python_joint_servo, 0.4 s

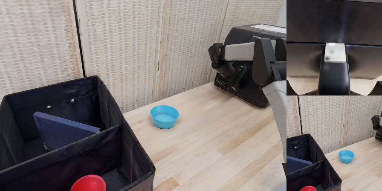R joints -27 140 121 -41 49 50, 447 -346 68, -5 -82 -57, -100 3 4, 53. Camera -9 461 491, 72 -48 -50, -54 -84 2
arm.servo_j([-0.472, 2.447, 2.108, -0.710, 0.848, 0.872])
arm.gripper.move(0.053)

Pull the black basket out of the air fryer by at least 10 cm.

arm.servo_j([-0.476, 2.414, 2.132, -0.705, 0.862, 0.864])
arm.gripper.move(0.054)
